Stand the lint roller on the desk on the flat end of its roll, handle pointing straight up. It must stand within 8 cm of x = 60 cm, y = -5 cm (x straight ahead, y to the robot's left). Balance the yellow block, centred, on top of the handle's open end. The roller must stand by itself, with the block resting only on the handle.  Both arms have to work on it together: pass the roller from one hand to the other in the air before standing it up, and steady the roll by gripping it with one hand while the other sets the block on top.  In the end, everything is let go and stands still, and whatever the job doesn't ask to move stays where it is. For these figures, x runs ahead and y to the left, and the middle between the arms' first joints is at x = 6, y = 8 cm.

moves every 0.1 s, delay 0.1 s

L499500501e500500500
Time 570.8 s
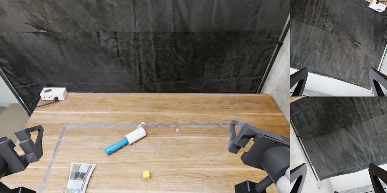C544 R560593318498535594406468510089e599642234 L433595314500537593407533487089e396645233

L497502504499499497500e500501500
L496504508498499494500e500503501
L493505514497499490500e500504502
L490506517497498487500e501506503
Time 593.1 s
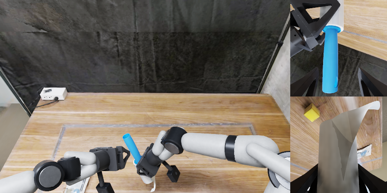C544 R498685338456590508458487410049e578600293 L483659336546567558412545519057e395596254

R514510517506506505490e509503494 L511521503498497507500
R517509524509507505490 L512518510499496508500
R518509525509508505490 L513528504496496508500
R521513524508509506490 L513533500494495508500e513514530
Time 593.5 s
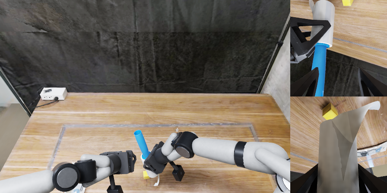C544 R504689345451585520450492414049e582603291 L487668337536574557407536512057e398601264

R522513527509510507490e508508495 L513534501495495509500e517514532
R521512526508510506490e504501498 L512528503496496509500
R520510526508508505490 L515525504496495508500
R517506529511507506490 L513532502495494509500
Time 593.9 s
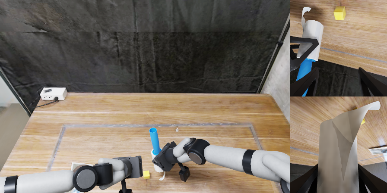C544 R512695355448578535440495421049e586608289 L491680339523581554403526503057e403607275

R521512526508509505490e502508501 L513532499494495508500
R521519520506509505490e498507505 L513533497494496508500
R516516521507507505490 L512532499494495508500
R513511522507506504490 L511531498494495508500
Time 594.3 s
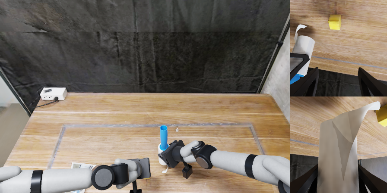C544 R520699365446569549431498428049e587611289 L495691341510586551401515495057e410615285

R509510511504504502490e493500508 L508519496496497505500
R504513504e489496512 L507515496497498504500
R502511504501501500490 L504516498497497504500
R500508507502501501490 L505518497497497504500
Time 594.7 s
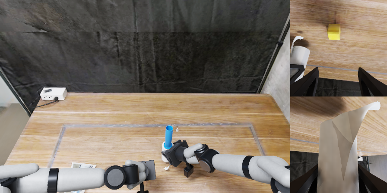C544 R524704370447565555427499431049e585614292 L499698342502588547401508490057e416621291

R502509505502502502490 L504515496497498504500
R501511502e491500509 L503513496497498504500
R501508502e490497510 L502511497498498503500
R502506503501501500490 L502510497498498503500
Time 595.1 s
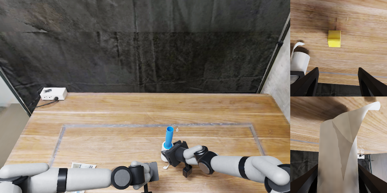C544 R524708371447563557426499433049e583616293 L500703342498589545401504487057e419625293

R500502505 L501510497498498503500
R501504504 L502510497498499503500
R500506501 L501509497498499502500
R499503501e495499505 L500506496
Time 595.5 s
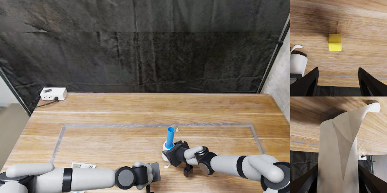C544 R525709373448562559425500434049e582616295 L501705342495590544401501486057e422627294

Re495497504 L498504496
L498503496
L498503496
L498503497
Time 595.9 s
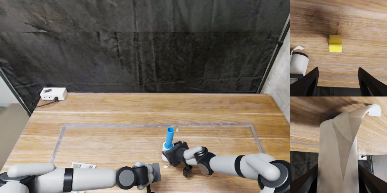C544 R525710373448562559425500434049e581616296 L501706342494590543401501485057e422627295

L499503497
L500502498
hold
hold
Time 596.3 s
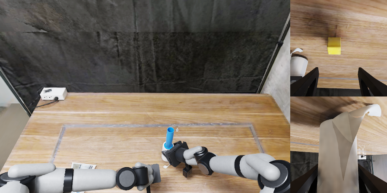C544 R525710373447562559425500433049e580616296 L501706341494590543401500485057e422627295

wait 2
R500502500
R500505500
R501507500
R501508500
R500509499
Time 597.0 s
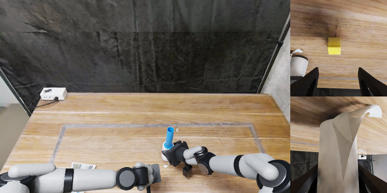C544 R525710374447561559425500433049e580616296 L501706341494590543401500485057e422627295

R500509499
R501509499
R501510499
R502511499
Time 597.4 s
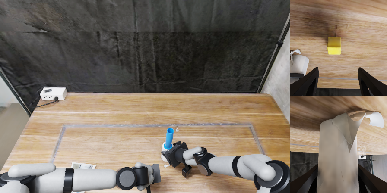C544 R524712374446560559426500433049e579618297 L501706341494590543401500485057e422627295

R500500500500500500490
R500500500
hold
hold
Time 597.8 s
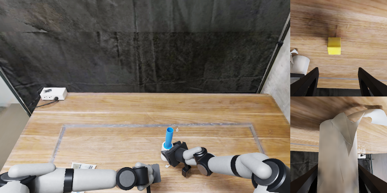C544 R524712374445559559426499433049e578618298 L501706341494590543401500485057e422628295

R501502499
R501502499
hold
R501502500 L500512504500499500493
R501502500 L500524507500499500493
R501503500 L501520505
R501502500 L505515504
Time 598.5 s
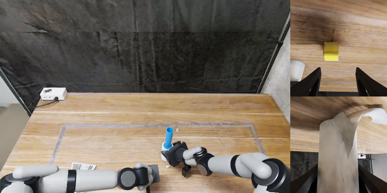C544 R524712374446560559426499433049e578618298 L500712343491591541402498482050e424630295

L506514506
L504516507
L503513504
L506509504
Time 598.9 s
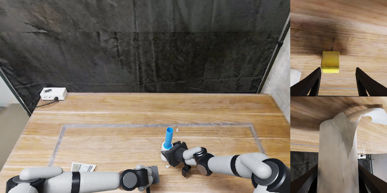C544 R524712374446560559426499433049e578618298 L500718345491591542402499482050e426634295

L504508503
L500510503
L502507503
L504505503
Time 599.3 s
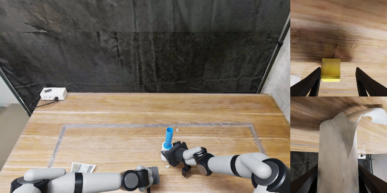C544 R524712374446560559426499433049e578618298 L500722346491591541402499482050e427636296

L505505503
L504503502
L503500501500501499466
L503498501501502499466
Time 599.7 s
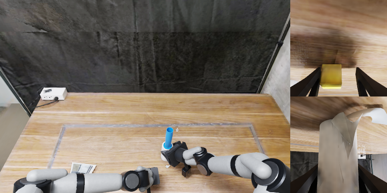C544 R524712374446560559426499433049e578618298 L501724346491591541402499482044e428638296

L503498501501502499479
L503497501501501499491
L503497501500501499491
L501499501500501500491
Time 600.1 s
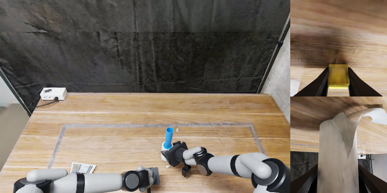C544 R524712374446560559426500433049e578618298 L501724346492591541402499482027e428638296

hold
L501499501
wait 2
L500494501
L500489500
